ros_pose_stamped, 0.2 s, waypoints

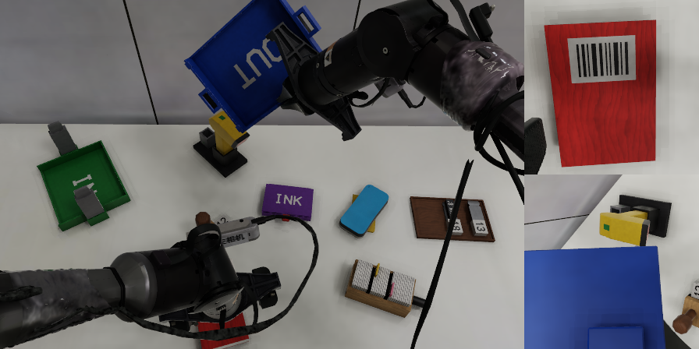R 429 -26 281, 48 40 -78, -50 -61 -61, 3. L 216 70 66, 18 -2 -98, 24 -97 7, 96. Camera -2 20 688, 59 -1 -80, -2 -100 0
right_pose: {position: {x: 0.4291, y: -0.0260, z: 0.2810}, orientation: {x: -0.882, y: 0.338, z: -0.159, w: 0.288}}
right_gripper: {position: 0.0028}
left_pose: {position: {x: 0.2161, y: 0.0702, z: 0.0665}, orientation: {x: 0.988, y: 0.125, z: 0.090, w: 0.024}}
left_gripper: {position: 0.0960}

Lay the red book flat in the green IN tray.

right_gripper: {position: 0.0000}
left_pose: {position: {x: 0.2093, y: 0.0788, z: 0.0608}, orientation: {x: 0.988, y: 0.126, z: 0.090, w: -0.002}}
left_gripper: {position: 0.0969}
